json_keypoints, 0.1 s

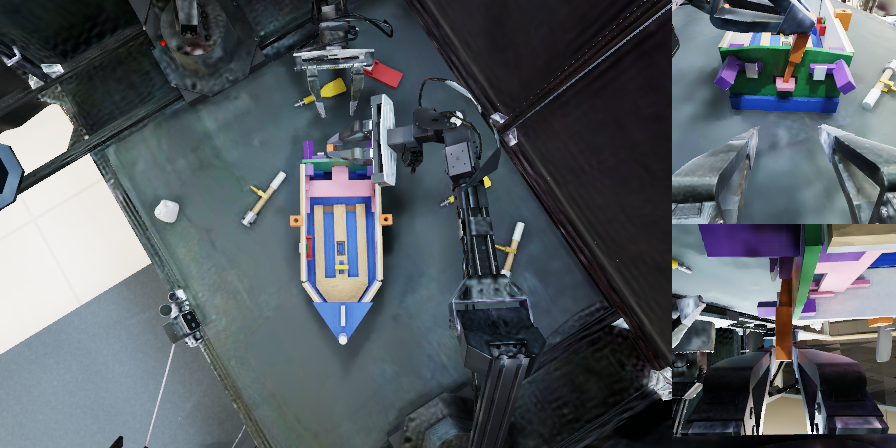R 101 123 125, -76 43 -49, -52 -85 5, 13. L 151 198 72, -45 -85 -28, -89 46 4, 46. Camera -4 -55 863, 5 8 -100, 85 -52 0
{"right": {"points": [191.4, 71.3, 184.1, 109.2, 137.3, 124.6, 92.0, 109.1, 126.2]}, "left": {"points": [205.7, 299.2, 105.5, 122.1, 212.8, 73.4, 180.6, 182.4, 70.6]}}

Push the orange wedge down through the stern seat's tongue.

{"right": {"points": [191.4, 71.3, 186.0, 105.0, 132.0, 128.0, 94.7, 114.9, 128.9]}, "left": {"points": [205.8, 299.1, 105.4, 122.4, 212.7, 73.2, 180.6, 182.5, 70.4]}}
